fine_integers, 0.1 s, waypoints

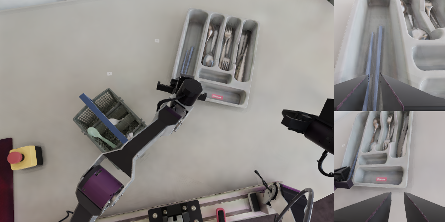R 226 -341 218, 64 11 -76, -27 -90 -35, 15. L 446 -122 49, 77 -29 -57, -41 -91 -9, 17. Camera 147 -1 762, 26 -5 -96, -19 -98 0
22621,-34129,21780,-26762,5528,-9471,1513,44579,-12221,4885,26109,-6313,13957,1691

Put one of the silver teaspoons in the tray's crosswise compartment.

22622,-34124,21787,-26812,5442,-9392,1556,44556,-12152,5068,26145,-6366,13929,1752
